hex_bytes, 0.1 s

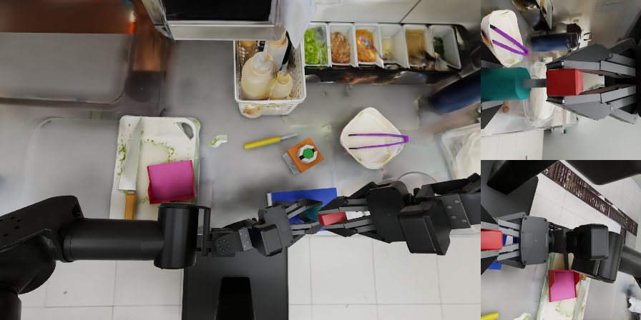R 168 432 -44, -69 70 -18, -26 -1 97, 20. L 171 519 -44, 96 15 25, 25 0 -97, 30. Camera 707, 1 99 14, 100 -1 0

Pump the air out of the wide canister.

8178017EB800800800DBA800800800800800800D34
